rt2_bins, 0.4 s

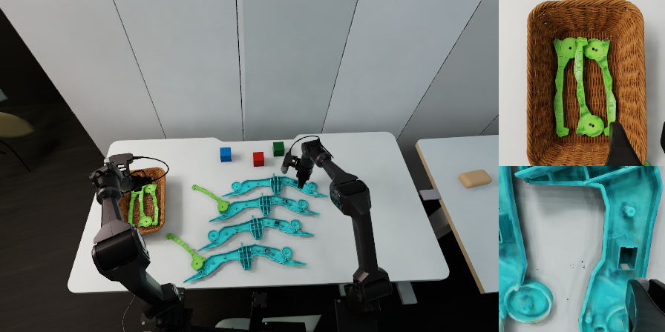R 475 -196 42, 1 2 -100, 93 -37 0, 9. L 373 437 233, 37 3 -93, 9 -100 0, 31. Camera -147 49 1095, 56 -2 -83, -6 -100 -2

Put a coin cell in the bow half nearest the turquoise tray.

0 128 128 128 128 128 128 255 128 128 128 128 128 128 175
